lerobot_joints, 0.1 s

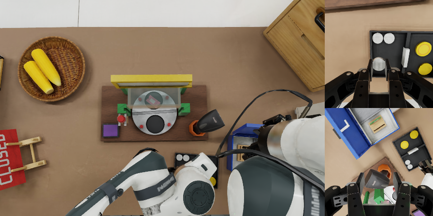R joints -74 -48 62 -106 41 81 114, 466 -224 303, 0 0 -100, -80 60 0, 52. L joints 7 19 -65 -120 23 126 -63, 354 -50 64, 1 3 -100, -8 -100 -3, 25. Camera 484 11 870, 13 1 -99, -1 -100 -1
{"right_j1.pos": -74.3, "right_j2.pos": -47.6, "right_j3.pos": 62.3, "right_j4.pos": -105.9, "right_j5.pos": 41.3, "right_j6.pos": 80.8, "right_j7.pos": 114.2, "right_grip.pos": 59, "left_j1.pos": 7.5, "left_j2.pos": 19.4, "left_j3.pos": -64.9, "left_j4.pos": -119.7, "left_j5.pos": 23.1, "left_j6.pos": 126.2, "left_j7.pos": -63.4, "left_grip.pos": 29}

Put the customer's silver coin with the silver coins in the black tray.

{"right_j1.pos": -74.3, "right_j2.pos": -47.6, "right_j3.pos": 62.3, "right_j4.pos": -105.9, "right_j5.pos": 41.3, "right_j6.pos": 80.8, "right_j7.pos": 114.2, "right_grip.pos": 60, "left_j1.pos": 6.4, "left_j2.pos": 18.0, "left_j3.pos": -66.1, "left_j4.pos": -122.1, "left_j5.pos": 22.1, "left_j6.pos": 127.7, "left_j7.pos": -65.5, "left_grip.pos": 0}
